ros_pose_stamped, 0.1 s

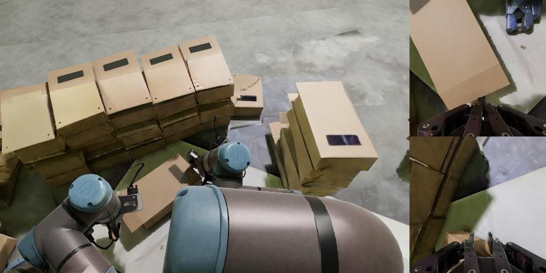R 399 -100 53, 42 26 -87, -65 -58 -49, 30. L 272 165 61, 16 7 -98, -99 -2 -16, 1. Camera -46 -39 871, 57 -12 -81, -20 -98 0
right_pose: {position: {x: 0.3995, y: -0.1000, z: 0.0525}, orientation: {x: -0.877, y: 0.406, z: -0.141, w: 0.214}}
right_gripper: {position: 0.0296}
left_pose: {position: {x: 0.2721, y: 0.1646, z: 0.0610}, orientation: {x: -0.712, y: 0.696, z: -0.033, w: 0.082}}
left_gripper: {position: 0.0006}

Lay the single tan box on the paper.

right_pose: {position: {x: 0.3997, y: -0.0991, z: 0.0486}, orientation: {x: -0.878, y: 0.403, z: -0.139, w: 0.215}}
right_gripper: {position: 0.0299}
left_pose: {position: {x: 0.2735, y: 0.1622, z: 0.0573}, orientation: {x: -0.714, y: 0.694, z: -0.036, w: 0.084}}
left_gripper: {position: 0.0003}
